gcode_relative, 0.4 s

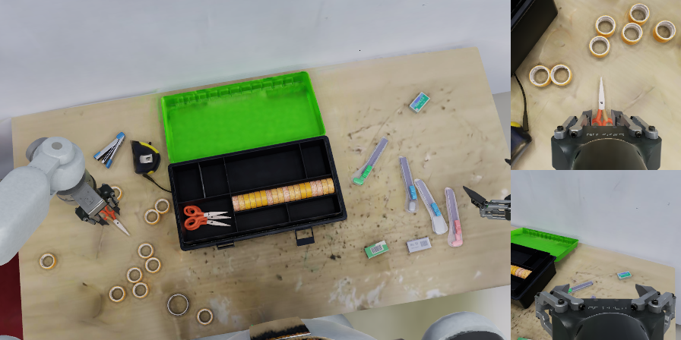R 301 -468 255, 76 30 -57, 36 -93 -2, 102. L 408 306 14, -18 -11 -98, -56 83 0, 31. Camera 95 28 1340, 26 -5 -96, -19 -98 0

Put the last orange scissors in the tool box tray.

T2 G91 G1 X0.2 Y0.4 Z-0.3 A-0.1 B-0.4 C-0.2 S0.0
